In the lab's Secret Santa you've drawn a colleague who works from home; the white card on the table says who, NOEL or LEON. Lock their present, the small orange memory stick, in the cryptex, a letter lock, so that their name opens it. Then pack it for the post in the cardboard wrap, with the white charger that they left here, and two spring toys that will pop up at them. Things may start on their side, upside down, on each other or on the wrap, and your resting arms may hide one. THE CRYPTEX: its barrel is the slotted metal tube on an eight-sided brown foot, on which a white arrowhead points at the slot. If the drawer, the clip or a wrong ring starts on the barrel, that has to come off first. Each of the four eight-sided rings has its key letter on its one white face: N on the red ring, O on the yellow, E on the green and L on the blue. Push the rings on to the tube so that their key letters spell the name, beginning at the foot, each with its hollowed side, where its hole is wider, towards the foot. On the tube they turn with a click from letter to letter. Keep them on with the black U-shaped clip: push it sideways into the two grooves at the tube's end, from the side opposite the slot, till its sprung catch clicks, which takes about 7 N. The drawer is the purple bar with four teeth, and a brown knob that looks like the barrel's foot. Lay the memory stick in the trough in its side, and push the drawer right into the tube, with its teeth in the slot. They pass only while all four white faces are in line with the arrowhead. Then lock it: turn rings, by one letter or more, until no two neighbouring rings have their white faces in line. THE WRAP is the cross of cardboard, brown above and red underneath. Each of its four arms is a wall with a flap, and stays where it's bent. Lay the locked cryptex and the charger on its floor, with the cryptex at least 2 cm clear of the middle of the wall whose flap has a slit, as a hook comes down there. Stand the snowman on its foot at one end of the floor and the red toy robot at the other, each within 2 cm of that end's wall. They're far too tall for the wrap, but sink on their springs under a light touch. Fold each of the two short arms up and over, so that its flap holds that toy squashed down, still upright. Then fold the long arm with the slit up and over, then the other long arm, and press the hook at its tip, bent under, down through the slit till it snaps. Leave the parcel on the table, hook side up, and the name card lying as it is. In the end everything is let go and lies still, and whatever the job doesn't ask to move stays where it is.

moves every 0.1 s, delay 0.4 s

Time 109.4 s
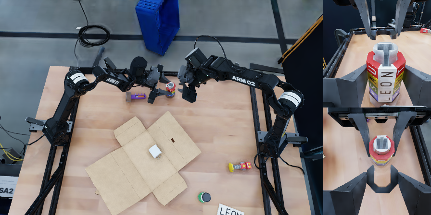C567 R529728366451587509521501598043 L521737368596521480479502402044

hold
R493501502500499499490
R486503503
R486504503
R490504502
R492503502
R491501502
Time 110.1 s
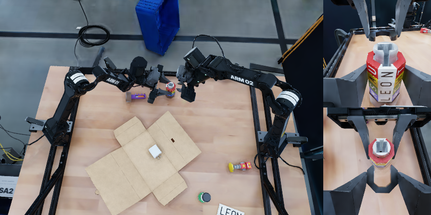C567 R526729367452587509520501598043 L521737368596521480479502402044

R490500502
R490500502
R491500502
R492500501
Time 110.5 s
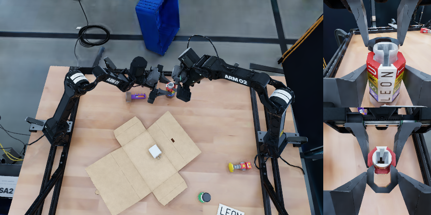C567 R522730367452587509519501598043 L521737368596521480479502402044

R494500501
R496500501
R496500500
R496500500
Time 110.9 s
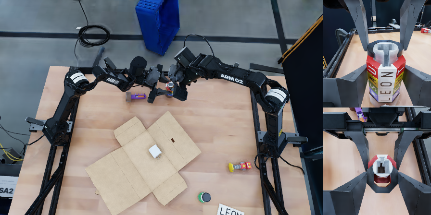C567 R519730368452587509519501598043 L520737369596521480480502402044

R495500500
R495500501
R496500501
hold
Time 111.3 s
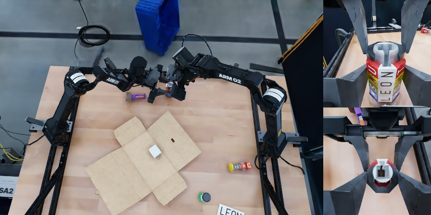C567 R517730369452587509519501598043 L520737369596521480480502402044

hold
hold
R499501499501500500520
R499500499501500500520
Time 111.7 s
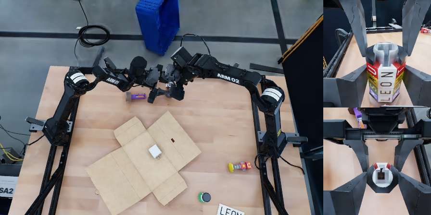C567 R516730369452588509520501598043 L520737368596521480480502402044

R500501500500500500518
hold
hold
hold
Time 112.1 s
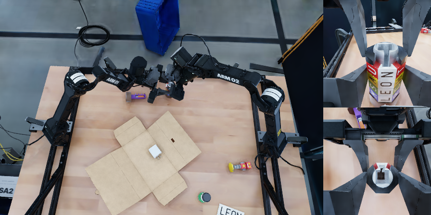C567 R516731368452587509519500598060 L520737368596521480479502402044

hold
R506485499
R512472497
R513469497
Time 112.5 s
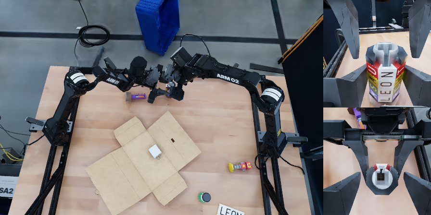C567 R516730369452587509520500598062 L520737368596521480479502402044

R514491497501497509500
R516511494502495516500
R519523493502494519500 L499496499500498505490
R518523493502494519500 L498491499499497511490
R518523493502494520500 L497494498499495516490
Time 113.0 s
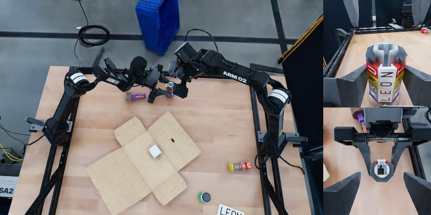C567 R521721367449585509519500598062 L520737368596521480479502402044

R518523493502495519500 L497499498499495517490
R519524492502495519500 L497503498499494518490
R519523493502494519500 L497503498499494518490
R512514495501496512500 L497503498499494519490
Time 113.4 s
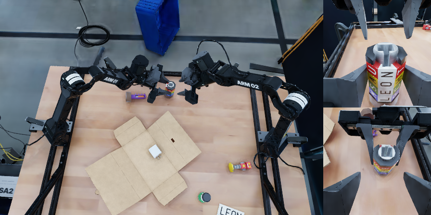C567 R528731364427568507511502599062 L519736368592534483483498402044

R504504499501499504500 L496505497499494519490
L495506497499494519490
L496506497498495519490
L495507498498494519490
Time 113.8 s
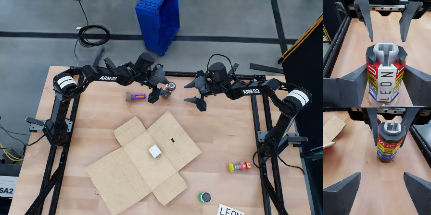C567 R534738362412547504504500600062 L518737367582556489491494401044

L495507497498494519490
L495507496498494520490
L494507497498494520490
L494506497498494519490
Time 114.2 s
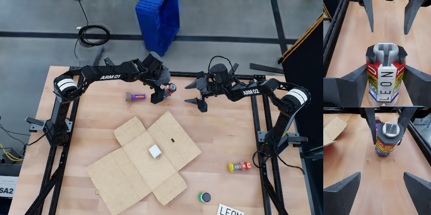C567 R534739362412548504505500600062 L517738366565575494499493400044

L495507497498494519490
L495506497499494519490
L494506497499494519490
L497502498492474511490
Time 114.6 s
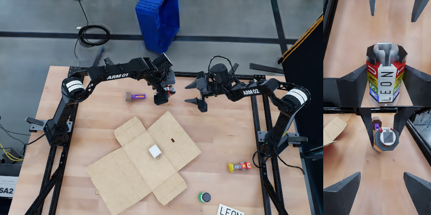C567 R534739362412548504505500600062 L515740364543590497509493401044

L499500499487453503490
L500499501486442499490
L500499500486443499490
L501498500486443498490
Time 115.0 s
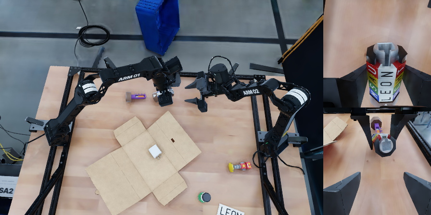C567 R534739362412548504505500600062 L512743363519598499525494403044

L501498501486443498490
L500499500486443499490
L500499501486443499490
L500499500486443498490
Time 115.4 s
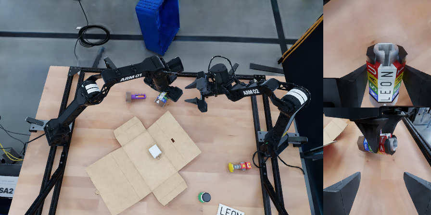C567 R534739362412548504505500600062 L512744363519598498588482456044

L500499500485442498490
L500498500485443499490
L501497500486443499490
L501498500486443499490
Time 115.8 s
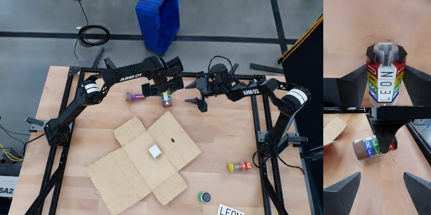C567 R534739362412548504505500600062 L511744363520598498592482536044

L501499500486443498490
L501503500492466499490
L500507500497488500490
L500508500
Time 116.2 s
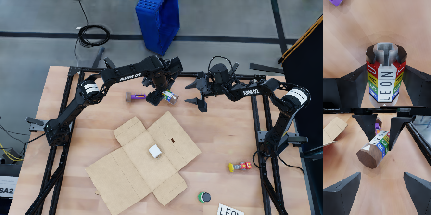C567 R534739362412548504505500600062 L512744363521598498536495593044

L501506501
L501504501
L501503501
L501503500
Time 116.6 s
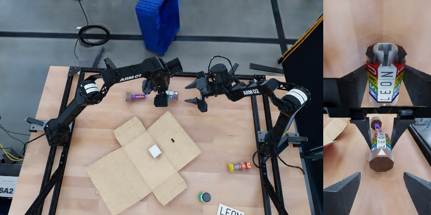C567 R534739362412548504505500600062 L512746363521598498507501600044

L500503500
L500504500
L500503500
hold
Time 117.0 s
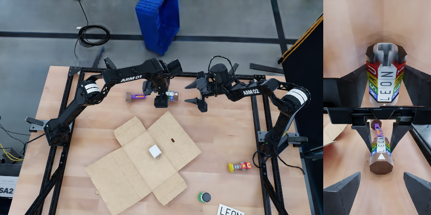C567 R534739362412548504505500600062 L512748363521598498506501600044

hold
hold
hold
L501500500500500499517
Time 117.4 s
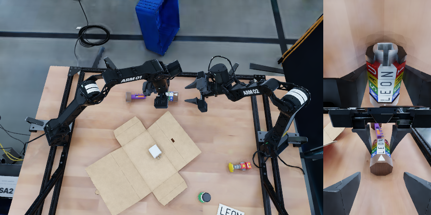C567 R534739362412548504505500600062 L512749363521598498506501600044

L501500500500500499517
L500501500500500500515
L499500500
L500500500
hold
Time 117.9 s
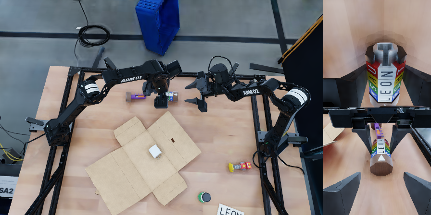C567 R534739362412548504505500600062 L512749363522598498506500600057

hold
R489500500 L497484501
R479500500499500500500 L495470500
R474499499 L494463500
R485499500 L480479498
R495500500 L469492497
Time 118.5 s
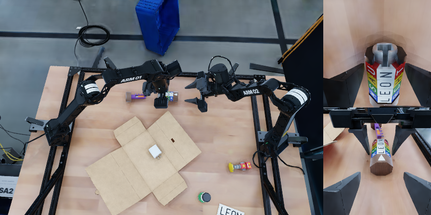C567 R533739362412548504505500600062 L512748363522598498506500600059

L465499497
L481500499506524501500
L494500499512547501500
L500499500515558501500
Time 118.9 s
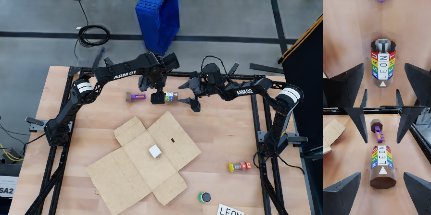C567 R527739362413548504505501600062 L504738362521598498506501600059

L500501500514557501500
L500500501514557501500
L500500500514558501500
L500500499514558501500
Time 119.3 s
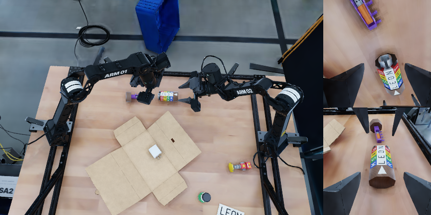C567 R527739362412548504505501600062 L500737362521598498554490583059

L500500500514557501500
L500501500514557501500
L500500500514557501500
L499501500514557501500
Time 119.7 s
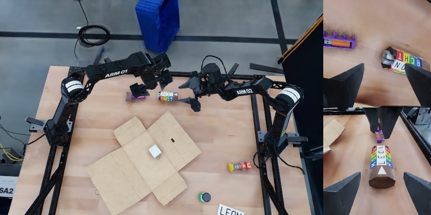C567 R527739362412548504505501600062 L500737363521598498597480516059

L499501500514557501500
L485501499512540498500
L471501498510523495500
L474501499506509495500
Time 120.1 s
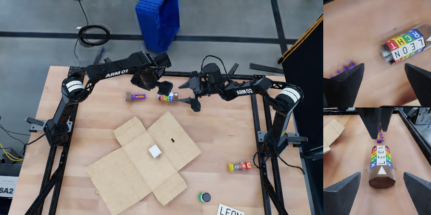C567 R527739362412548504505501600062 L500737363520598498577483439059

L474501498506509494500
L470500498508513493500
L475501499506510495500
L477502499505510495500
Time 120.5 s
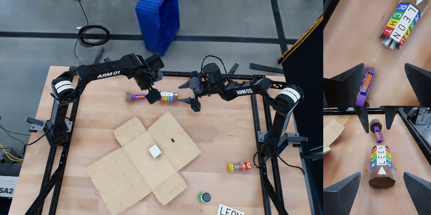C567 R527739362412548504505501600062 L492737363525597501545490411059

L476504497505510495500
L474505498506510495500
L486502499504506497500
L489503499502504498500
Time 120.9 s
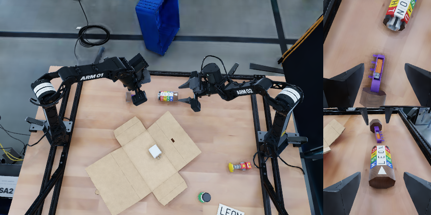C567 R527739362412548504505501600062 L482737362534594504532492406059

L488504499503505498500
L487505499503505498500
L491503499502504498500
L493502499501503498500
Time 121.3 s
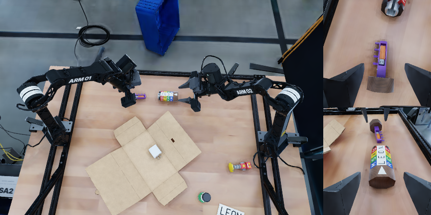C567 R527739362412548504505501600062 L475738362540592505522496402059

L494502499501503498500
L494502499502503499500
L495502500
L495503500501502499500
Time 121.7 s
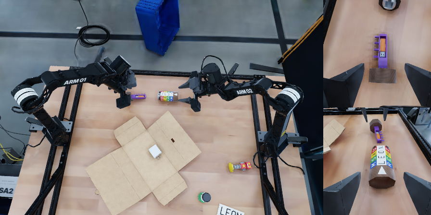C567 R527739362412548504505501600062 L471740362543590505516498401059

L495502500
L496501499501502499500
L498500500
hold
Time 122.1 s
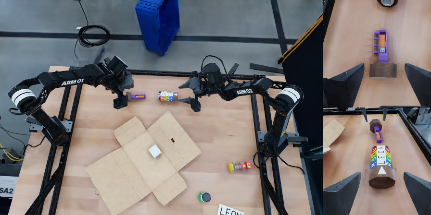C567 R527739362412548504505501600062 L469741362544589506513500401059

hold
hold
R497506500 L501510500500500500505
R493510500 L501517500500500499505
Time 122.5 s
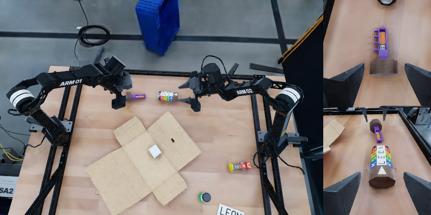C567 R527739362412548504505501600062 L468741362545589506511500401059

R492513500 L500520500
R494509500 L500515500
R495508500 L500508500
R495508500500499499500 L499503500
R496507501
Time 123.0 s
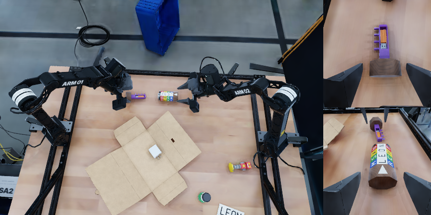C567 R525742362412548504505501600062 L468746362546588506511501401064

R496505501
R497505500
R497505500
R497505500
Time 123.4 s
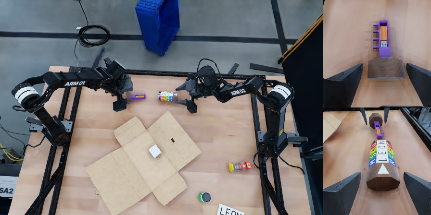C567 R523745362413549503504501600062 L468748362546588506511501401064

R497504501
R498503500
hold
hold
